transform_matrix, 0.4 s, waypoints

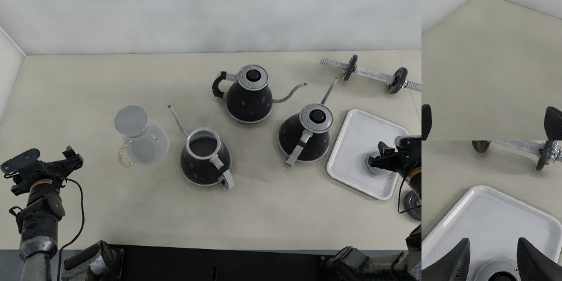R 319 -461 122, 80 -1 -60, 4 -100 7, 41. L 238 441 180, 71 42 -57, 51 -86 0, 98. Camera 4 -2 869, 40 4 -92, 3 -100 -3
right matrix: 0.595 0.037 0.803 0.319 0.076 -0.997 -0.011 -0.461 0.800 0.068 -0.596 0.122; gripper: 0.041
left matrix: 0.493 0.509 0.705 0.238 0.295 -0.861 0.415 0.441 0.819 0.003 -0.574 0.180; gripper: 0.098

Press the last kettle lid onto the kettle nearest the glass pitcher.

right matrix: 0.621 0.066 0.781 0.279 0.033 -0.998 0.058 -0.485 0.783 -0.010 -0.622 0.084; gripper: 0.042
left matrix: 0.493 0.510 0.705 0.238 0.295 -0.860 0.415 0.441 0.819 0.003 -0.574 0.180; gripper: 0.099
